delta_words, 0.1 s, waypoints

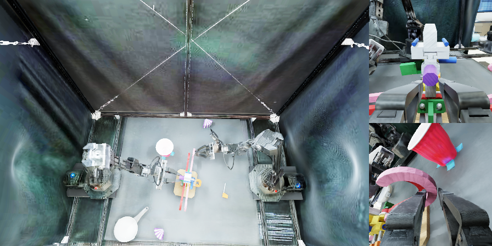R 79 1160 369, -98 18 -4, 11 74 67, 14. L -9 1106 218, 98 2 -17, -17 0 -99, 19. Camera 1240, 1 90 44, 100 -1 0

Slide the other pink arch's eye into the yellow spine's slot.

R left 3 up 1 tipaway 0 close 14 L right 1 up 1 away 1 tipaway 0 close 10
